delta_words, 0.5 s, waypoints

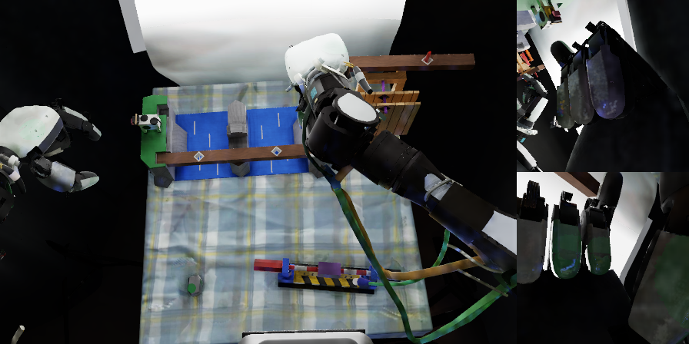R 37 751 405, -45 89 0, 3 2 -100, 38, tips 50 109 67, 58 48 73, 29 84 -6, 46 77 -14, 60 74 -27. L -326 757 326, 75 66 6, 0 -8 100, 56, tips 22 -112 81, 27 -33 87, 19 -76 9, 36 -75 -1, 51 -74 -12. Camera 924, -6 93 36, 100 6 0

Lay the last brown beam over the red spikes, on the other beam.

R left 93 down 72 near 43 tipnear 1 ccw 1 tipleft 1 open 6t500500500i500500500 L right 0 open 4t500501500i500500500
